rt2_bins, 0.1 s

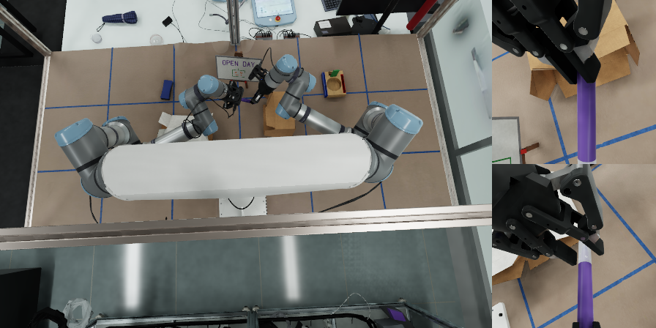R 440 -84 304, -11 47 -88, 82 -45 -34, 15. L 474 3 273, 21 -36 -91, -88 33 -33, 40. Camera -189 -24 1645, 22 0 -98, -6 -100 -1

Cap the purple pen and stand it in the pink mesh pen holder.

0 128 128 128 128 128 128 255 128 129 131 128 128 128 139
